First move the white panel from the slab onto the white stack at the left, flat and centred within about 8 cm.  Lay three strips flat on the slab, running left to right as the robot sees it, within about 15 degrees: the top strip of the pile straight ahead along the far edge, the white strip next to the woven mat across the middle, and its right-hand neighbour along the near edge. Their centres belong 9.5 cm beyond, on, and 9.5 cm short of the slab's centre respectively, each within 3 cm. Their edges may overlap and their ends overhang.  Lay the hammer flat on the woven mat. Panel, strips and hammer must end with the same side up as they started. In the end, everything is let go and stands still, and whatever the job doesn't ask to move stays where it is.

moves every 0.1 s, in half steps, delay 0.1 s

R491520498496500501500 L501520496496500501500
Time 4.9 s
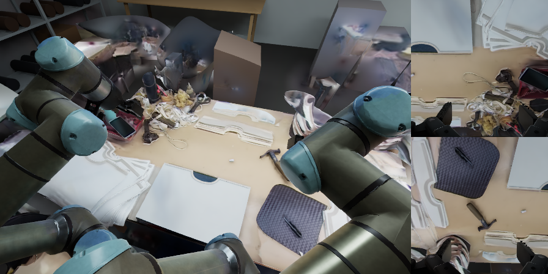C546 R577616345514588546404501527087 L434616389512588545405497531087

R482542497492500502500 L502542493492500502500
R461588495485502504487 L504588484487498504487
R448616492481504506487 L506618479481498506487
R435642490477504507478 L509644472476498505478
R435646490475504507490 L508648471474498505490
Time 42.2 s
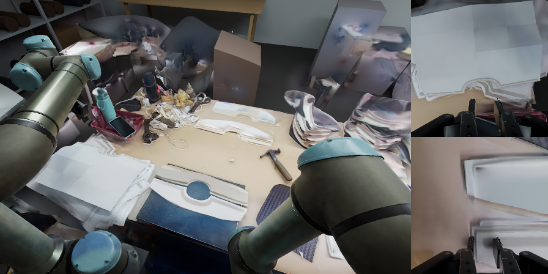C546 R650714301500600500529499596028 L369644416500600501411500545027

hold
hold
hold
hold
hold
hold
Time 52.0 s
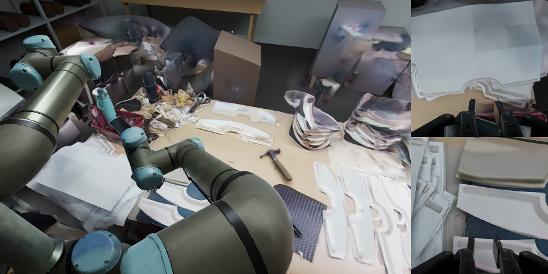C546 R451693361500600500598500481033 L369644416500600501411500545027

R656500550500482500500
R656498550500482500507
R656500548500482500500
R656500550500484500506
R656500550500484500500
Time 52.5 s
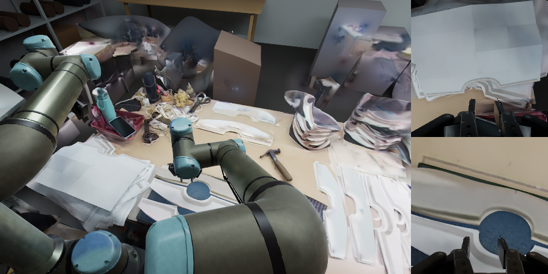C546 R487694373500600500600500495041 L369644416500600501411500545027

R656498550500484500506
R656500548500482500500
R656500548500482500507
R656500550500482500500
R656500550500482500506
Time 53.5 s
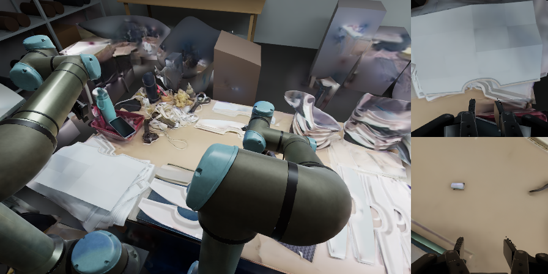C546 R559693397500600500597500522057 L369644416500600501411500545027

R654502549500482500506
R654502549498482501500
R629522542498486501505
R603540532500490500500
R555554517
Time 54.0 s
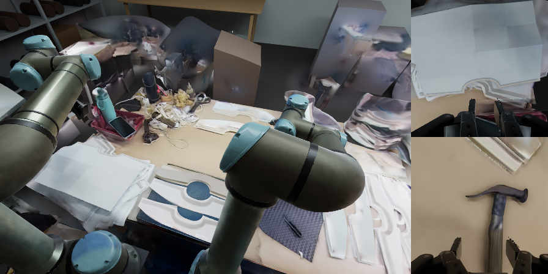C546 R591697407500600500594500534064 L369644416500600501411500545027

R529554508
R504536501
R502518499
hold
hold
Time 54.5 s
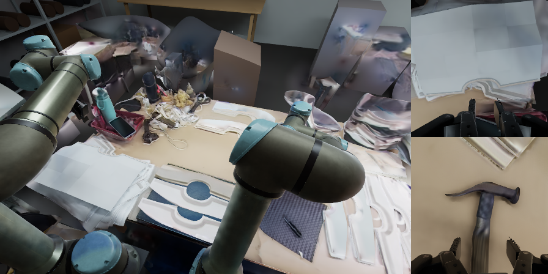C546 R594704408500600501594499535064 L369644416500600501411500545027

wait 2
R499514496
R498528492
R497546490498502501492
R497554490498504501492
R498550494498504501486
R499542496500502500493
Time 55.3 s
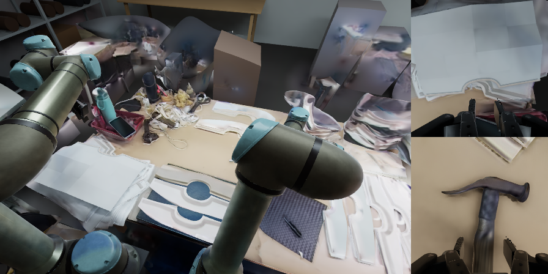C546 R594713407500600500594500533056 L369644416500600501411500545027

R499522498500500500460
R499510498500500500460
R499500498498500501460
R499500498498500501468
R502500499500500500468
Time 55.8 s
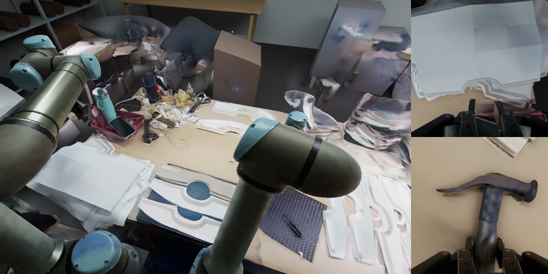C546 R594715407500600499594500533032 L369644416500600501411500545027

R500502500500500500468
hold
hold
hold
hold
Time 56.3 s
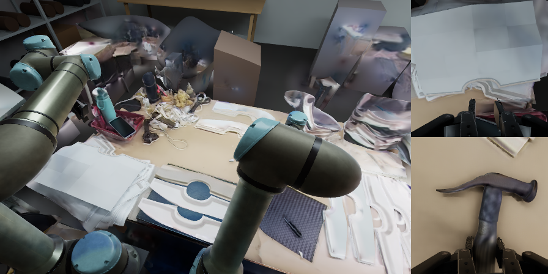C546 R594716407500600499594500533032 L369644416500600501411500545027

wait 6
R500480500
R500458500
R502414493
R502386487502498499490
R504392457502494499490
R504418434502490499490
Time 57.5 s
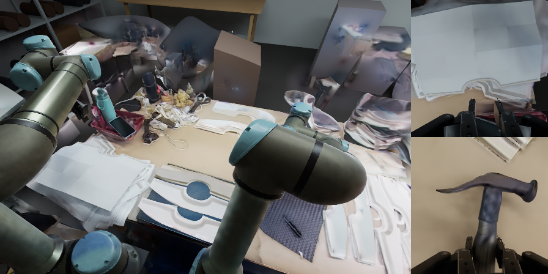C546 R593699403499600499594501535032 L369644416500600501411500545027

R503458389502486499490
R502482364502482499490
R502500343502480499490
R503500345500478500490
R502506349500480500490
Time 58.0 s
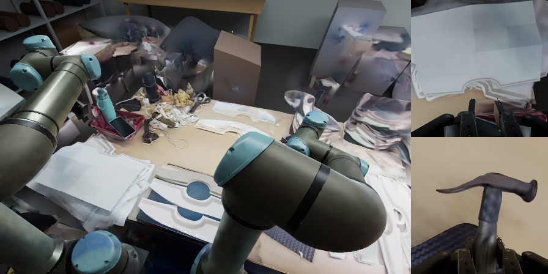C546 R594694373499600499588501547032 L369644416500600501411500545027

R504512355501480498490
R502536393501486498490
R501552427502490499490
R502576470
R500586487
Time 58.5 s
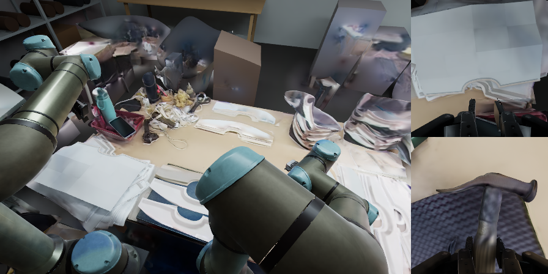C546 R594704350500600500582500557032 L369644416500600501411500545027

R501572502
R498548501
R500520500
R500508500
hold
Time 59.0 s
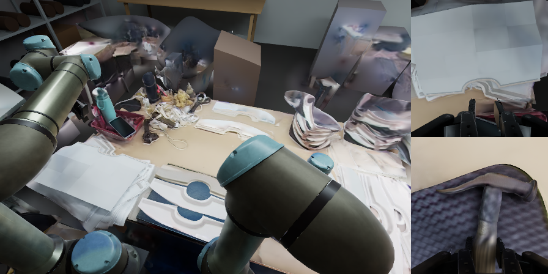C546 R594714350499600500582501557032 L369644416500600501411500545027

hold
R500500500500500500516
R500500500500500500516
R500484500500500500520
R500468500500500500513
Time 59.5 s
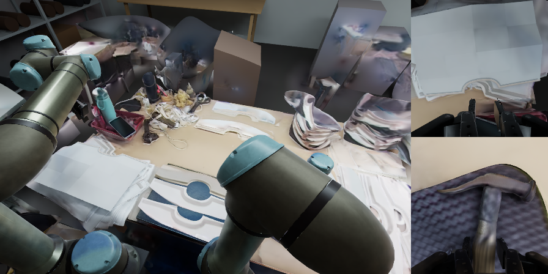C546 R594714350499600500582501557049 L369644416500600501411500545027

R502426499
R502396501
R502370501
R502368501
R500394500
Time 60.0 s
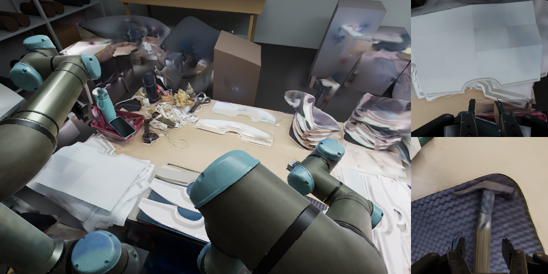C546 R594691350499600499582501557052 L369644416500600501411500545027

R501424502
R500466500
R502484501
hold
hold
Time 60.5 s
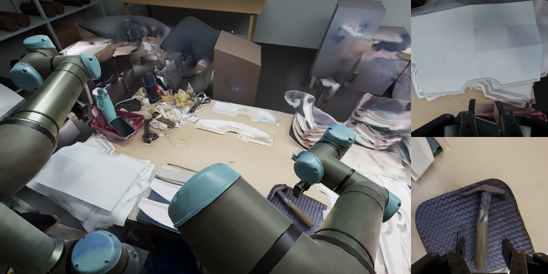C546 R594682350499600500582501557052 L369644416500600501411500545027

hold
hold
hold
hold
hold
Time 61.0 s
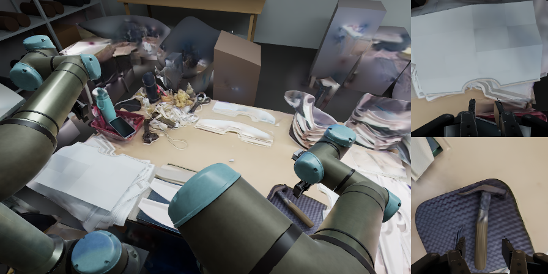C546 R594682350499600500582501557052 L369644416500600501411500545027

hold
hold
hold
hold
hold
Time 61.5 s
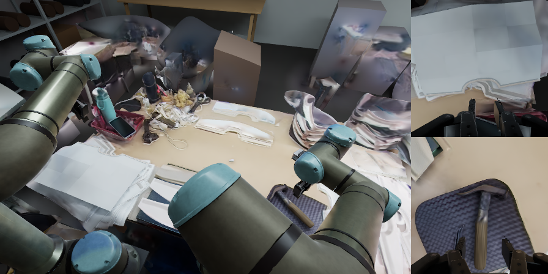C546 R594682350499600500582501557052 L369644416500600501411500545027

done
